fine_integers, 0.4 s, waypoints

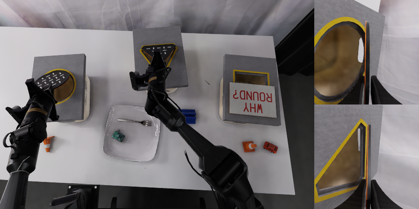R 511 15 217, 89 -1 -46, 46 5 89, 5. L 379 398 223, 81 22 -55, 52 16 84, 7. Camera 148 3 859, 29 2 -96, 4 -100 -1
51091,1525,21687,15097,15773,9010,486,37882,39831,22338,14071,18776,10050,741

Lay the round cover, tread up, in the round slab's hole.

51088,1533,21718,15078,15762,9069,0,37934,39787,22094,14814,19868,8903,4144
